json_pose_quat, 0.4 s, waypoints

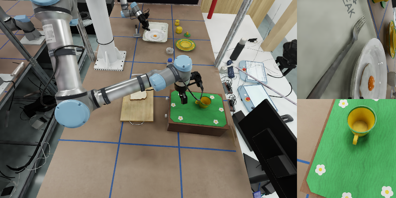R 572 -584 259, 16 12 -98, 24 -97 -8, 87. L 330 477 40, 57 -60 -56, 38 -41 83, 15. Camera 400 -1124 1003, -2 57 -82, 100 5 0
{"right": {"position": [0.572, -0.584, 0.259], "rotation": [0.051, -0.988, -0.116, -0.089], "gripper": 0.087}, "left": {"position": [0.330, 0.477, 0.040], "rotation": [0.435, 0.822, 0.326, 0.173], "gripper": 0.015}}

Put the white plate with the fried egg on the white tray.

{"left": {"position": [0.302, 0.496, 0.089], "rotation": [0.429, 0.826, 0.323, 0.169], "gripper": 0.022}}
